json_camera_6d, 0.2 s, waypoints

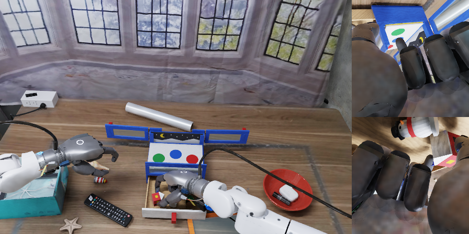R -54 267 986, -47 70 54, 16 67 -73, 35, tips -50 -138 237, -46 -183 236, -17 -140 136, 2 -141 135, 18 -144 125. L -211 154 943, 32 51 80, 45 -82 34, 31, tips -61 144 228, -59 184 227, -28 144 137, -6 148 132, 11 151 128. Camera 918, 3 -72 -69
{"right": {"position": [-0.054, 0.267, 0.986], "rotation": [0.868, 0.250, 0.428, 0.165, 0.669, -0.725], "gripper": 0.035, "thumb": [-0.050, -0.138, 0.237], "index": [-0.046, -0.183, 0.236], "middle": [-0.017, -0.140, 0.136], "ring": [0.002, -0.141, 0.135], "little": [0.018, -0.144, 0.125]}, "left": {"position": [-0.211, 0.154, 0.943], "rotation": [-0.833, -0.256, 0.490, 0.454, -0.823, 0.341], "gripper": 0.031, "thumb": [-0.061, 0.144, 0.228], "index": [-0.059, 0.184, 0.227], "middle": [-0.028, 0.144, 0.137], "ring": [-0.006, 0.148, 0.132], "little": [0.011, 0.151, 0.128]}}

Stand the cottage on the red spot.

{"right": {"position": [-0.054, 0.268, 0.986], "rotation": [0.868, 0.248, 0.430, 0.168, 0.669, -0.724], "gripper": 0.022, "thumb": [-0.048, -0.142, 0.236], "index": [-0.045, -0.181, 0.235], "middle": [-0.017, -0.140, 0.136], "ring": [0.002, -0.141, 0.135], "little": [0.018, -0.144, 0.125]}, "left": {"position": [-0.211, 0.154, 0.943], "rotation": [-0.833, -0.257, 0.490, 0.454, -0.823, 0.341], "gripper": 0.033, "thumb": [-0.061, 0.144, 0.228], "index": [-0.059, 0.183, 0.227], "middle": [-0.028, 0.144, 0.137], "ring": [-0.006, 0.148, 0.132], "little": [0.011, 0.152, 0.128]}}
